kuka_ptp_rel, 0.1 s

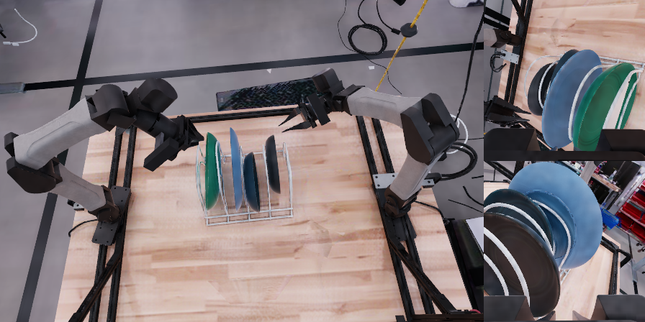R joints -66 98 63 -16 -69 -78, 243 -120 146, -35 90 -28, 77 44 46, 20. L joints 33 85 96 -69 22 94, 120 120 306, -15 -61 -78, -27 78 -56, 19. Camera -298 -56 1028, 43 7 -90, 0 -100 -8

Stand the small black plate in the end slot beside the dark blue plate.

R: PTP_REL {A1 -0.65, A2 -0.93, A3 -0.94, A4 0.19, A5 0.50, A6 0.02}
R: GRIP(19.7)
L: GRIP(19.2)
